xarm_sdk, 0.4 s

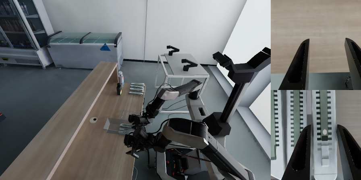R 501 -28 43, 64 -16 -75, -6 -98 16, 23. L 500 204 136, 71 -4 -70, -6 -100 0, 33. Camera 422 538 864, 8 -78 -62, -99 -11 0
right.set_servo_cartesian([500.6, -27.8, 42.9, 167.6, -39.8, 4.5])
right.set_gripper_position(183)
left.set_servo_cartesian([499.9, 204.4, 135.5, 179.9, -45.4, -3.4])
left.set_gripper_position(264)

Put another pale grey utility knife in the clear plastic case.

right.set_servo_cartesian([500.2, -30.2, 39.1, 167.3, -39.2, 5.0])
right.set_gripper_position(298)
left.set_servo_cartesian([499.8, 204.2, 135.5, 179.9, -45.4, -3.5])
left.set_gripper_position(271)
